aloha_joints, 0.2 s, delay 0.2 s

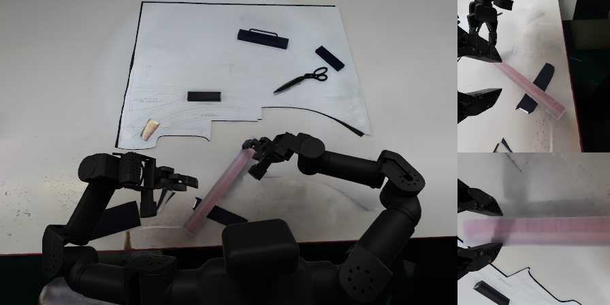R joints -85 -50 97 -116 9 16 50, 483 -38 77, 31 38 -87, 55 68 49, 52. L joints -27 66 -17 -116 6 -55 -83, 312 183 191, 0 -58 -82, -1 82 -58, 50. Camera 52 52 1141, 37 -1 -93, -4 -100 -1
[-0.479, 1.146, -0.295, -2.019, 0.104, -0.963, -1.454, 0.46, -1.476, -0.878, 1.693, -2.019, 0.151, 0.287, 0.867, 0.48]

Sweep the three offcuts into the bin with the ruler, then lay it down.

[-0.651, 0.973, -0.475, -2.184, -0.002, -0.663, -1.487, 0.45, -1.438, -0.907, 1.655, -1.627, 0.291, -0.536, 0.497, 0.10]
